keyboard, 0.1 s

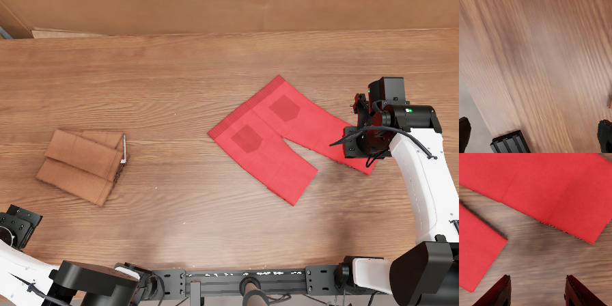R 296 747 271, 1 99 17, 100 0 -3, 35. L -455 736 51, -16 99 6, 34 0 94, 90. Camera 906, 0 94 33, 100 0 0

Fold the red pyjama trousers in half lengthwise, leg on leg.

R> a1 f5 w13 k1 q3 l1 L> d8 f2 w14 e1 l1 x13
